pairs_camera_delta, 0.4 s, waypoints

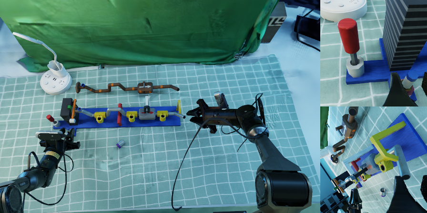R 122 37 854, -69 1 73, 44 80 40, 26. L -371 100 891, 5 -57 82, 100 6 -2, 32. Camera 902, 2 -43 -90

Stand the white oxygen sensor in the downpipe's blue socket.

R: rotation rx=+0.1 ry=+0.0 rz=+0.1 grip=+1 | L: position x=+0 y=-5 z=+5 rotation rx=+0.8 ry=-0.5 rz=+0.3 grip=-12
